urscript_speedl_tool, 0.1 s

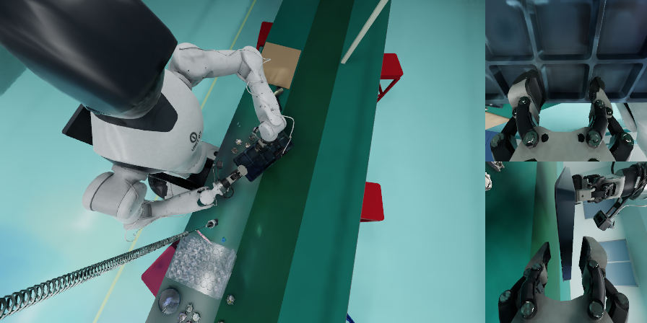R 2 875 220, 77 6 64, 17 -98 -12, 45. L 106 867 347, -8 100 1, -76 -6 -65, 73. Camera 1010, -1 96 29, 100 1 0

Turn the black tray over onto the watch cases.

speedl(in_tool([0.000, -0.005, -0.008, 0.00, 0.00, 0.00]), a=5) # right
rq_move(161) # right
speedl(in_tool([0.000, 0.000, 0.000, 0.00, 0.00, 0.00]), a=5) # left
rq_move(148) # left
